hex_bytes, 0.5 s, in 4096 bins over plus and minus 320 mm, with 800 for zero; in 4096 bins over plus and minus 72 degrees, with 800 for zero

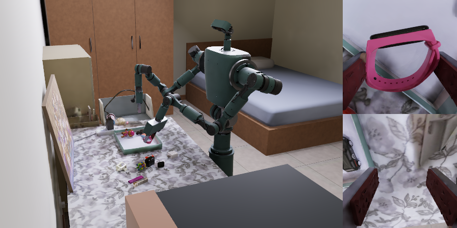R -212 737 2110, 0 100 1, -13 -1 99, 43. L -130 804 1784, -39 90 21, 55 5 83, 55. Camera 872, 0 34 94, 100 0 0

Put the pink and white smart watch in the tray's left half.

8008008008008008008008909208B97D47D78348A3
